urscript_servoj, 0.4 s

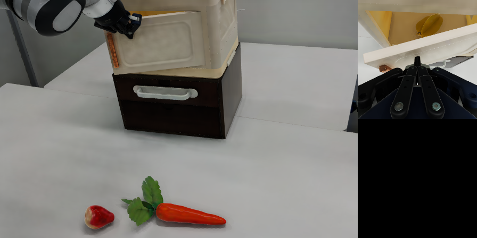R joints 44 28 -56 -77 44 133 -34, 818 62 373, 65 16 -74, 25 -97 1, 0. Camera 59 -615 751, 67 50 -55, 52 -84 -12
servoj([0.7743, 0.4916, -0.9703, -1.3519, 0.7668, 2.3183, -0.5930])
rq_move(255)

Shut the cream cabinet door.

servoj([0.7160, 0.6602, -0.9505, -1.1785, 0.8219, 2.4023, -0.4359])
